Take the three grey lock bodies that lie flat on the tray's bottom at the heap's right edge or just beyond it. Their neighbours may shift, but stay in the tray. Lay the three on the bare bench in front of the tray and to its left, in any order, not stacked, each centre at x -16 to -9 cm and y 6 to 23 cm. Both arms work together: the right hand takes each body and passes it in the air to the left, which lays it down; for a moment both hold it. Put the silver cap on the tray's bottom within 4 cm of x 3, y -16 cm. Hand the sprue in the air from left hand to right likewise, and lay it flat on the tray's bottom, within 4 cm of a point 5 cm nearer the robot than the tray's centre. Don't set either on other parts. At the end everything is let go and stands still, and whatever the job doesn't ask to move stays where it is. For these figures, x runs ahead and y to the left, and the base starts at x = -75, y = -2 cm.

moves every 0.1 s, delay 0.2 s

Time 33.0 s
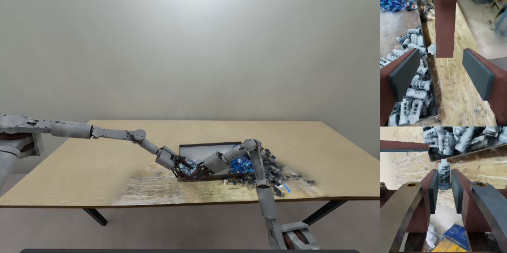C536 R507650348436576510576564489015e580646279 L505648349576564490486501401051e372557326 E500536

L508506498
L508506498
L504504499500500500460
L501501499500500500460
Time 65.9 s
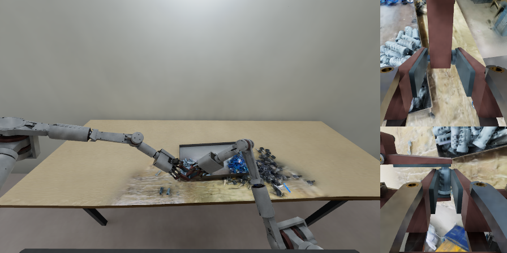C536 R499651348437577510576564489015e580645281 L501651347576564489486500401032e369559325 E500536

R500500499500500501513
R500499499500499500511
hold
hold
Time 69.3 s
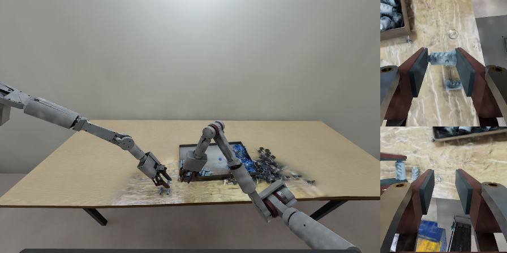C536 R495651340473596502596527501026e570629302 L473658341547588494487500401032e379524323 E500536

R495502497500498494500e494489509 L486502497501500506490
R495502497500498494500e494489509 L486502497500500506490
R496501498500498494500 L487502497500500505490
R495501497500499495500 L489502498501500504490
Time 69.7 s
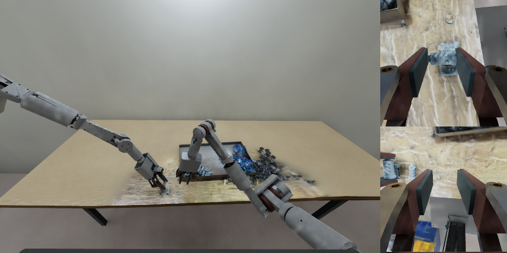C536 R493652339481598501598519503030e567625304 L469659340541591495488500401032e383519322 E500536

R495502497500499496500 L490502498501500504490
R495503497499498496500 L490501497501500504490
R495503497500498495500 L491501498500500503490
R495503497500498496500 L492501499500500503490
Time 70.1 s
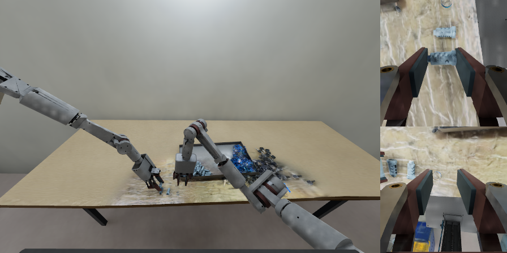C536 R491653338489599501599511505030e564622305 L464660338535593496488500401032e387514321 E500536

R496503497500499497500 L493501498501500503490e515489498
R497502497500499497500 L493501498501500503490e515489497
R497501497500499497500 L493501499
R497502498500499497500 L494501499500500502490
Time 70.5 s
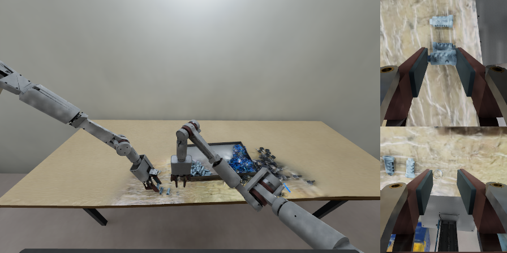C536 R489655336495600500600505507030e560620306 L460661337530595497488501401032e392511320 E500536

R498502498 L496500499e509494499
R498501499 L497500499500500502490
R498502499 L497500499
R498503498 L497500499
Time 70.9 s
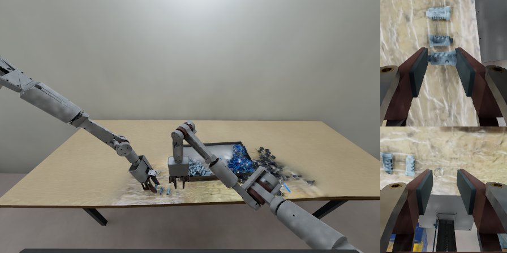C536 R488656336498600500600502508030e558619305 L458661337529596497488500401032e394509320 E500536

R498503498 L497500500500499501490
R498503498500500499500 L497500500
R498503497 L497500499500500501490
R497503497 L497501499500500502490
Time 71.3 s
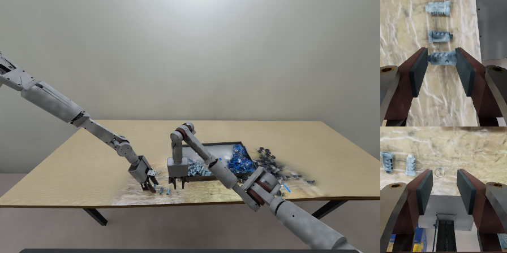C536 R488656335498600501600502508030e558619305 L457661337527596497489500401032e396508319 E500536

R497504498 L497500499
R498504498 L497500499
R499502498 L498500499
Le506497499
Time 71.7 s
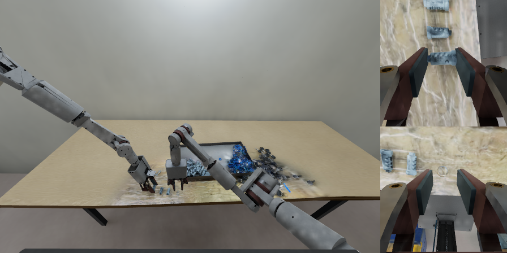C536 R487658334499600501600501508030e557620304 L456662336525597497489500401032e398507319 E500536

Le507497499
hold
hold
hold
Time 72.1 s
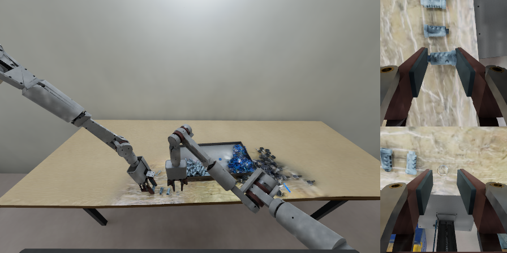C536 R487659334499600500600501508030e557620304 L455662336525597497489500401032e399506319 E500536

R498503500 L500503500
R497507501 L500506501
R498511500 L499507500e509502503
R500513500 L499507500e510502502
R500511500 L500506501
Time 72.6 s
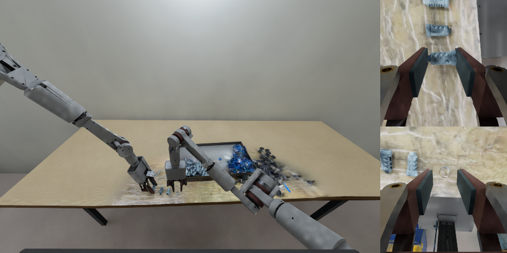C536 R485661334499600501600501508030e557621303 L455663336525597497489500401032e400507319 E500536

R500511499 L500506500
R501512499 L500507500
R501509500 L500505500
R500506500 L500504499
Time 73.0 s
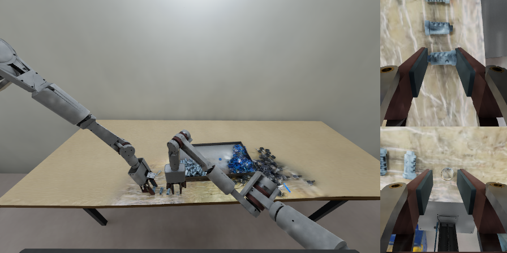C536 R485666334498600501600502508030e557623302 L455666336525597497489500401032e403508320 E500536

R500504500 L500503500
R500502500 L500503500
R500501500500500499479 L500502500500500501518
R501500500500500499479e502497504 L500500500500500501518
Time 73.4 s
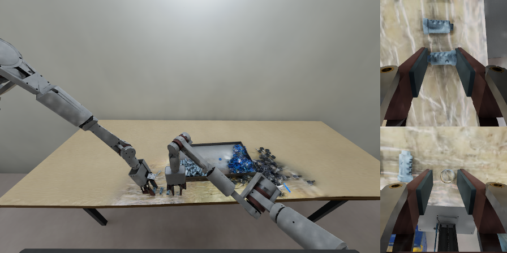C536 R485668334498600500600502508030e558624301 L455668336525597497489500401032e403510321 E500536

R501499500500499500487e503497504 L500499500501500500515
R500500501500499500493
R500500500500500500493
R500500500500500500493
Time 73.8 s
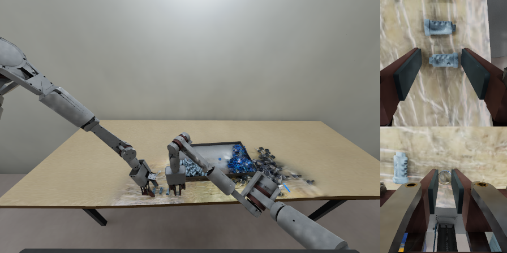C536 R486669334500600500600500508016e558623302 L456668337525597498489501401047e405510321 E500536

hold
R500495500 L500494501
R500491500 L500488502500499500500
R501489501 L500486502500498501500
R500491501 L500488502500498501500
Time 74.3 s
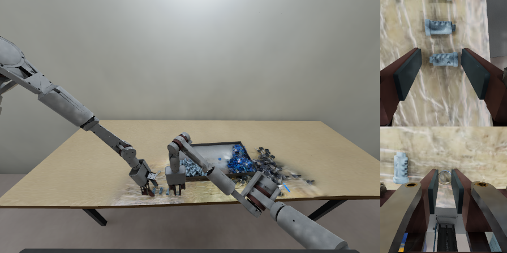C536 R486668334500600500600500508016e558623302 L455666337524597498489501401047e405508321 E500536

R505493503 L501492504500496500500e496496497
R510494504 L501496506499493501500e499498499
R512494506 L500497506499493501500
R512494506 L500497507500494501500
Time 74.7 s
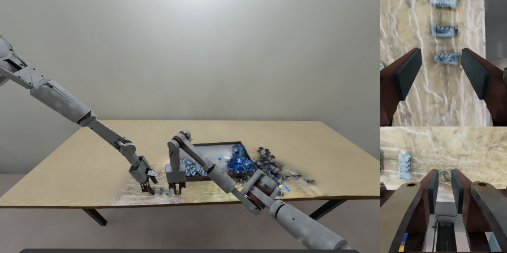C536 R487665334499600500600501508016e559622303 L455663338523597498497499400047e404505319 E500536

R511495505 L499497505500494502500
R511496505 L500498505499494502500
R512497506 L500498505499494501500e501500500
R513497506 L500498506500494501500
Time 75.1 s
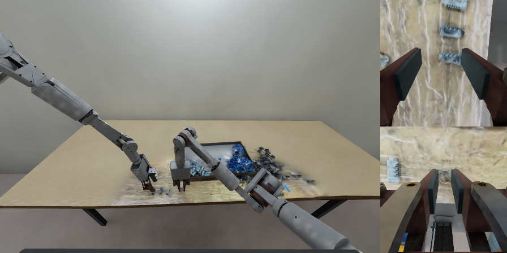C536 R492663337500600500600500508016e562622305 L455662340521598500506498400047e406504318 E500536

R513497506 L500499505500495501500
R512497506 L500499505500494501500
R511497505 L500499505499494501500
R512497505 L499498505499495501495e499501501
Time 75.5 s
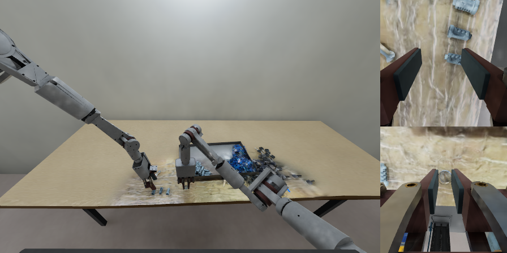C536 R498661339500600500600500508016e566622306 L455661342520598501516498401047e408504318 E500536

R513497506 L499498505500494501495
R513497506 L500499505500494501500
R513497506 L500499505500495502500
R512497506 L500499505500495501500
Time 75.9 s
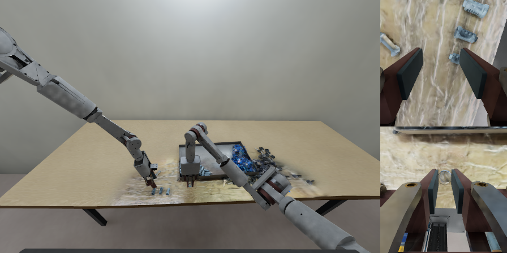C536 R502660341500600500600500508016e570623307 L455661344518598501524497403044e409504318 E500536

R512497505e504503498 L500499505499494501500e496502502
R512497505e504504497 L500499505499494501500e496502502
R511498505 L501498505500495501500
R512498506 L500498504500494501500
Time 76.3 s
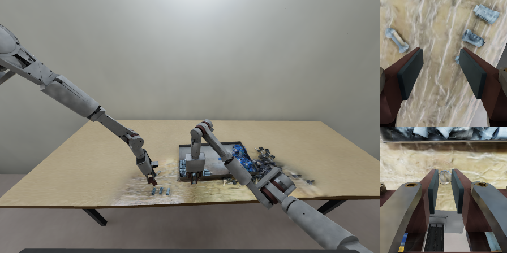C536 R508659344499600500600501509016e573623308 L455660347516599502533497406044e412503317 E500536

R513497506 L500499505500494501500
R513497506 L499499506499494502500e499502501
R512497505 L500498505499495501500e497502502
R511498506 L502498505500495500500
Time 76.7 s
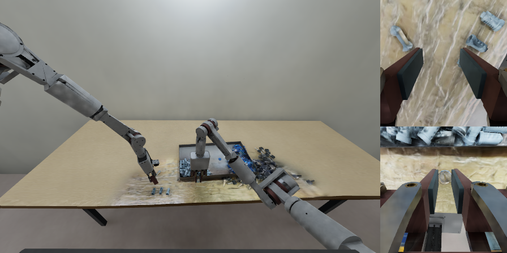C536 R513658346500600500600500508016e576623309 L455660349514599503541497409044e413504317 E500536

R511498508e503502498 L500499504500494501500
R511498508e502502498 L500499505500494502500
R510498508 L499499505499494502500e498502502
R512498508 L499499505499494501500e494503503
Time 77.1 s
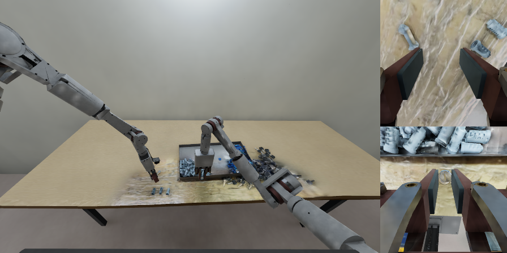C536 R518657350499600501600501508016e579623309 L455660351512599503550497414044e414504318 E500536

R511498508 L501498505500495500500
R509499509 L500498505500495501494
R509500510e500500499 L500499505500494501494
R509500511e499501499 L500499505500494501500
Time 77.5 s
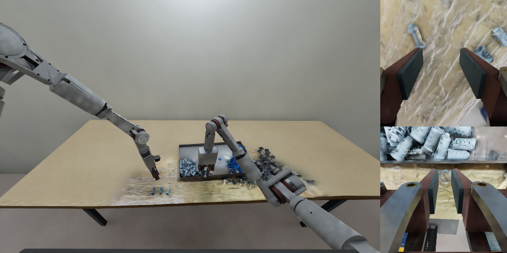C536 R522657352500600501600500509016e581623310 L455659353510599503557497418043e414504318 E500536

R507499510 L500498505499494501500e497503502
R508499511 L500499505499494501500e495504503
R508500510 L501499504500495501500
R508500511 L500499504500495501500
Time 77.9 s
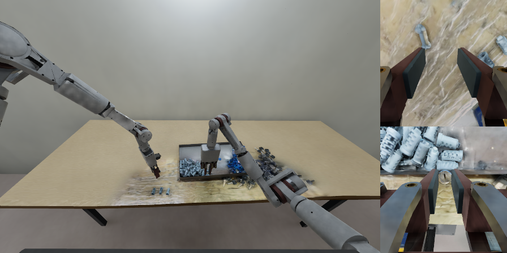C536 R526657356500600500600500509016e582623310 L455658355508600503564497424039e415505318 E500536

R507501512 L500499505499494501500
R506501512e496499499 L500499505499494501500
R506500511e494500499 L500499505500495501500e497503503
R504499510 L500499505500495501500e496504503
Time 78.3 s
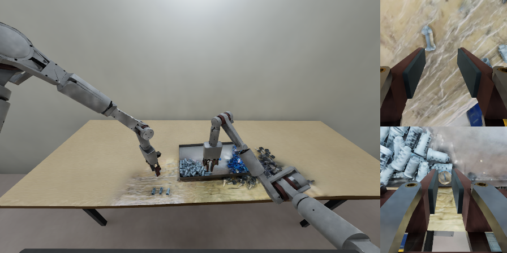C536 R530657363500600501600500508016e583621312 L455658358506600503572498430039e416506318 E500536

R505501509 L501499504499495501500
R504501507 L500499503500497501500
R504500506 L501499503500497501500
R504501507e495500498 L500499503499496501500e497503502
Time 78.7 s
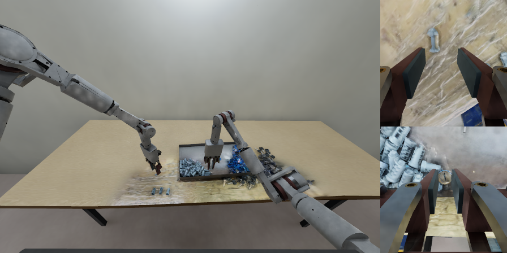C536 R531658366499600500600501509016e583621312 L454657359504600502576499435039e416507319 E500536

R503502507e494501498 L500499504500496500500e495503503
R501501505 L501499503500496500500
R503501505 L500499503500497501500
R503500505 L500499502500497501500
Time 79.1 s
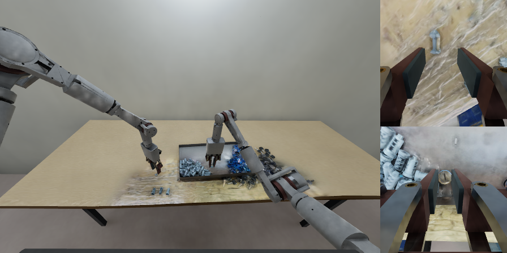C536 R533658369500600501600500508016e582620312 L455657360503600502580499440039e416507320 E500536

R502501504 L500499502
R502501504e495501498 L500500502500498500500e495503503
R502500504e494501497 L500500502500497500500e494504503
R501500503 L501499502499498500500
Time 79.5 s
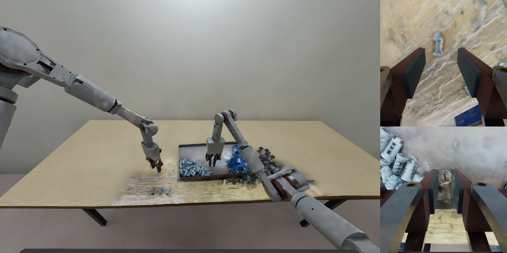C536 R535659372500600501600500508016e582620312 L455657361501600502583500444039e416508320 E500536

R501501502
R501501502 L500500502500498501495
R501501503 L500500502500497501495
R502502503 L500499502
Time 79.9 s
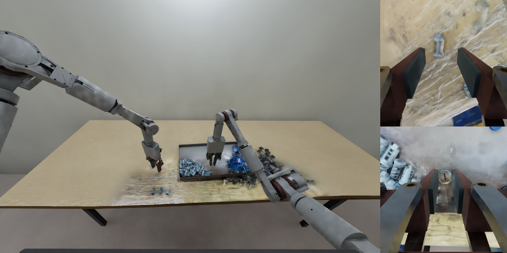C536 R535659372500600501600500508016e581620312 L454657362501600501584500446038e415509320 E500536

R502502503 L500499502500498500500
R502502503e494501497 L500499502500497501500
R502502503e494502497 L500500502500497501500
Le495503502
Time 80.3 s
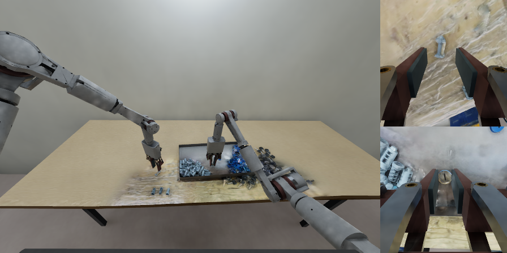C536 R536660374500600501600500508016e581620312 L454656363500600501586500449035e416509321 E500536

Le493502502
hold
hold
hold
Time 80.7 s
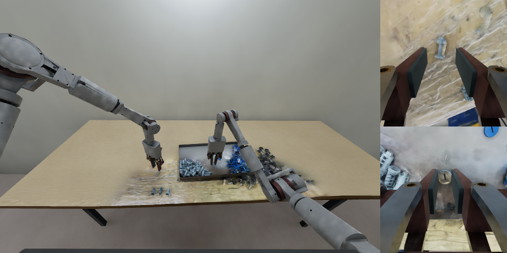C536 R536660375500600501600500508016e580620312 L455657363499600501587501451035e416510321 E500536

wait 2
R500502500 L500503500500504500500
R500504500 L500507499500507500500
R500506500 L500507499500506500494
R500508500 L499506499500506500494
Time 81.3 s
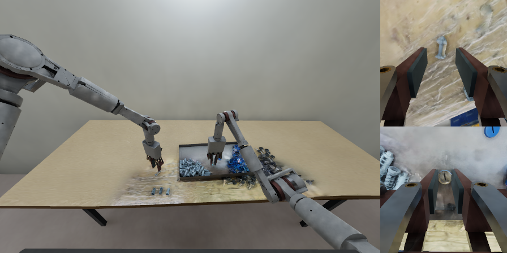C536 R536661375500600501600500508016e580621311 L454658363499600501585501447035e416511321 E500536

R500507500 L500509499500503500500
R500505500 L500513499
R500505500 L500514499
R500505500 L500514499
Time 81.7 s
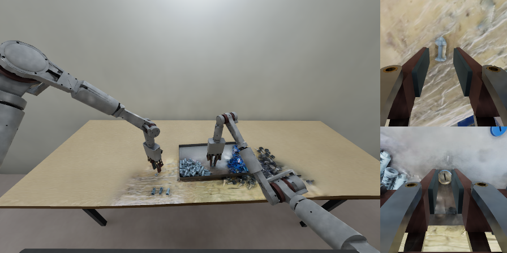C536 R536664375499600501600501508016e580622310 L454662363500600501582501442029e415514323 E500536

R500504499e495503495 L500514500
R500503500e494503495 L499510500
R499503499 L499507499
R500503499 L500505500
